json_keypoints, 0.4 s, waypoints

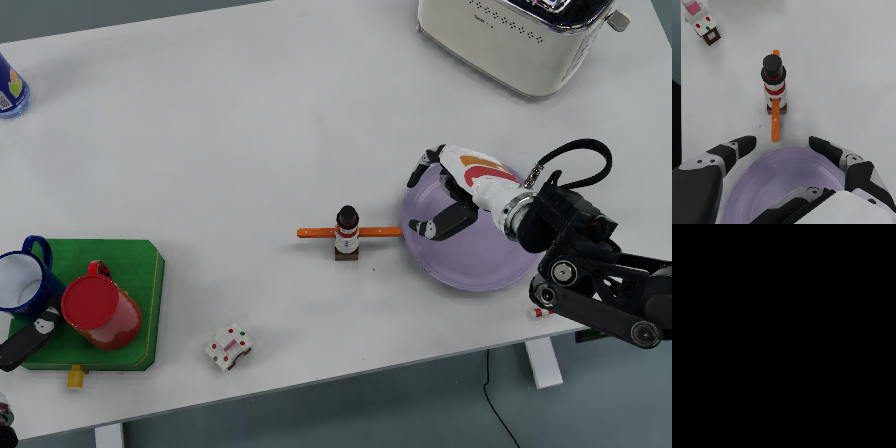R 479 -147 138, 11 65 -75, 99 -17 0, 45, tips -7 98 205, -9 166 211, -16 119 145, -37 124 145, -55 128 144. L 451 337 117, 71 -56 -43, 62 79 1, 71, tips -16 100 185, -14 196 188, 1 134 131, 21 141 129, 39 150 128. Camera 148 9 948, 37 -7 -93, -18 -98 0
{"right": {"points": [465.6, -224.4, 228.9, 446.7, -141.3, 138.4, 510.7, -152.2, 138.4], "thumb": [-7.4, 98.0, 205.0], "index": [-8.9, 165.6, 210.6], "middle": [-16.1, 118.9, 144.6], "ring": [-36.5, 123.5, 144.8], "little": [-54.9, 128.1, 144.2]}, "left": {"points": [365.4, 403.4, 168.5, 479.2, 372.4, 117.9, 422.9, 301.0, 116.7], "thumb": [-16.0, 99.9, 185.2], "index": [-14.0, 195.6, 188.1], "middle": [1.2, 134.2, 131.1], "ring": [20.7, 141.0, 129.4], "little": [38.6, 149.8, 128.2]}}

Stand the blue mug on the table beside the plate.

{"right": {"points": [465.5, -224.5, 228.7, 443.5, -140.9, 138.2, 513.7, -152.8, 138.0], "thumb": [-7.5, 98.4, 205.0], "index": [-8.9, 165.3, 210.5], "middle": [-16.1, 119.0, 144.5]}, "left": {"points": [370.7, 413.1, 264.6, 463.4, 352.6, 212.7, 429.5, 319.6, 212.1], "thumb": [-16.0, 99.7, 185.2]}}
